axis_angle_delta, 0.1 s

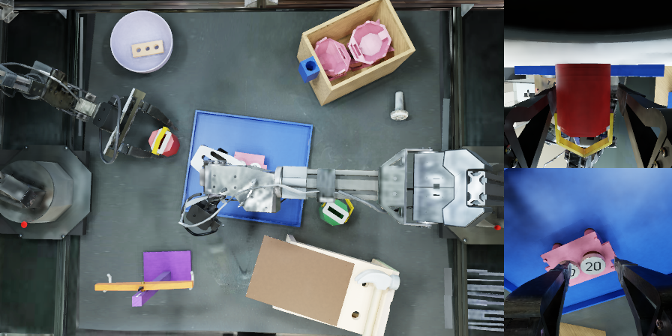R 52 45 50, 12 -8 -99, 55 84 0, 42. L 111 204 32, -39 -87 -31, 91 -41 0, 60. Camera 0 -8 853, 7 3 -100, 1 -100 -3

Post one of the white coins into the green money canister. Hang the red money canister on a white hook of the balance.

right position: 0.0 0.0 0.0; rotation: 0.57 -0.38 -0.73 0.1; gripper: 4.0
left position: -0.1 0.1 -0.1; rotation: 0.24 0.88 0.41 0.6; gripper: 5.8
